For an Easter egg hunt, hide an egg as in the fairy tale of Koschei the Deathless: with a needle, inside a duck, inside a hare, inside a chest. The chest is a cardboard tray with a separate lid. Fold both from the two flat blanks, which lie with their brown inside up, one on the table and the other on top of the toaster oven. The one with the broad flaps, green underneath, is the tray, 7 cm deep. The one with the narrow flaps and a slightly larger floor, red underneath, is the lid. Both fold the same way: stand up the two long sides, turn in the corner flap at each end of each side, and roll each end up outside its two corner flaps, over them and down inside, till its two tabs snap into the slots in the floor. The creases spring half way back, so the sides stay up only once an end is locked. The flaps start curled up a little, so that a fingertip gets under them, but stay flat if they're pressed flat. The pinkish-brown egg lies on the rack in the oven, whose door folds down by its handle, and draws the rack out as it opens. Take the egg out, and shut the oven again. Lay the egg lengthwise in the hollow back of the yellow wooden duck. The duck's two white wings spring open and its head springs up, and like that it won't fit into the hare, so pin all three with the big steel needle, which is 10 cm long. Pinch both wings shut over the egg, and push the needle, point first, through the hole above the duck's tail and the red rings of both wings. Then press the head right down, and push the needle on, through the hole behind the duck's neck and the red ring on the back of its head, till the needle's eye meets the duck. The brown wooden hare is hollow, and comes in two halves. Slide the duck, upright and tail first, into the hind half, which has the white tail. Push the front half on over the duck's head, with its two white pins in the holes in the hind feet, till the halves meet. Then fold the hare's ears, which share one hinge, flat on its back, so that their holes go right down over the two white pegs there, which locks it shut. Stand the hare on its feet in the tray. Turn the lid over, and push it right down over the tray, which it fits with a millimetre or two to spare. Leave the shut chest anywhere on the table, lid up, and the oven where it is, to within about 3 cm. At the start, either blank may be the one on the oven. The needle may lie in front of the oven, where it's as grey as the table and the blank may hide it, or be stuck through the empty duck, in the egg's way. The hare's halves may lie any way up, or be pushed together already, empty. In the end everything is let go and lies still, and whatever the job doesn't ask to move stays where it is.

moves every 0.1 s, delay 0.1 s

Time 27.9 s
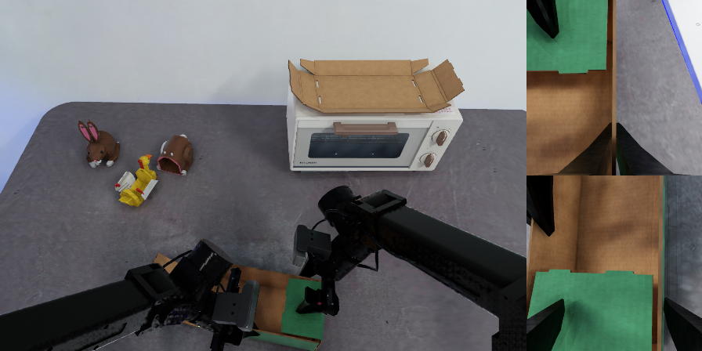C552 R521671310449583478515533593074 L502675295562578492481505402002

R507506505502500495500 L501502507505499501499
R507506505503500495500 L501502508505499501499
R506504504503500496500 L500502508505499501499
R504502504502500497500 L500502508505499501499
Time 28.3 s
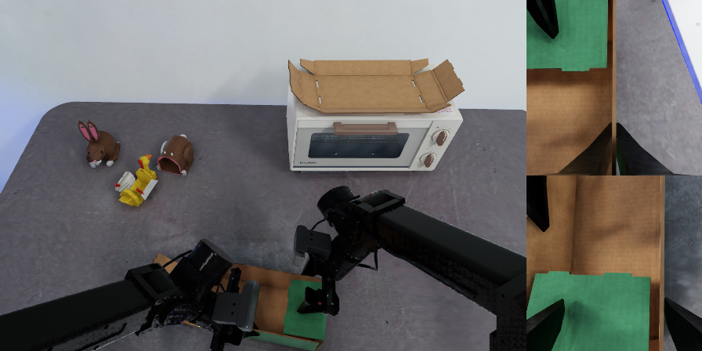C552 R522672311452585479516533593074 L502675295562578492481505402002

R503501504 L501502508505499501499
R502501503 L501502508505499501499
R501501503 L501502508505499501499
R500500503 L501502508505499501499
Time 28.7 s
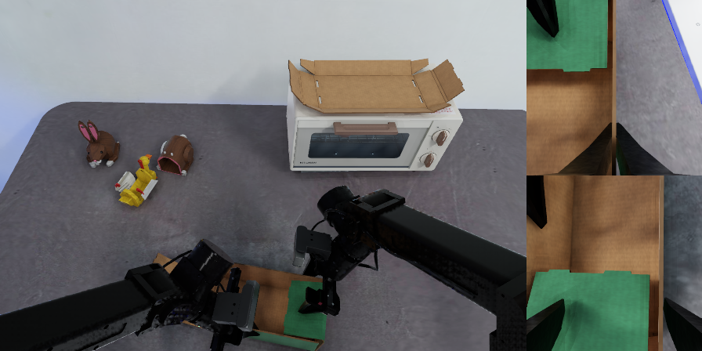C552 R523672311453585479516532593074 L502675295562578492481505402002

L500502508505499501499
L500502508505499501499
L501502508505499501499
L501502507505499501499
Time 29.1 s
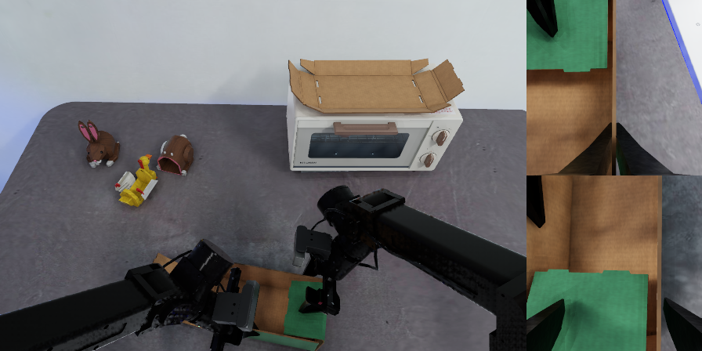C552 R523673311453586479516532593074 L502675295562578492481505402002

R501502501502497494500 L501502508505499501499
R503504501504495487500 L500502508505499501499
R504505499505493482500 L500502508505499501499
R506505499505493481500 L501502508505499501499
R508504499505500483500 L501502507505499501499
